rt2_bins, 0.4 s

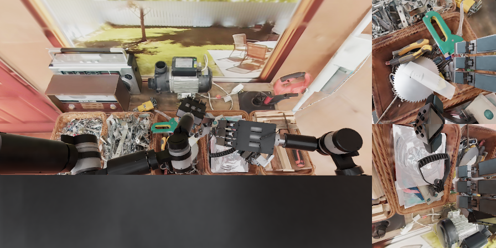R 293 -201 186, 34 -10 -94, -70 -70 -18, 60, tips -113 -58 136, -121 -126 136, -96 -145 136, -73 -166 129. L 385 -43 122, -48 22 -85, 84 41 -36, 53, tips -112 62 133, -114 120 135, -92 142 134, -68 161 127. Base. Head 0 63. Camera 42 0 864, 45 -1 -89, 0 -100 1

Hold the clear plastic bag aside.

0 128 128 128 128 128 128 121 128 128 128 128 128 128 128 128 128 128 128 128 129 129 112 126 128 129 137 128 128 128 128 128 128 128 128 128 128 128 128 128 128 128 128 128
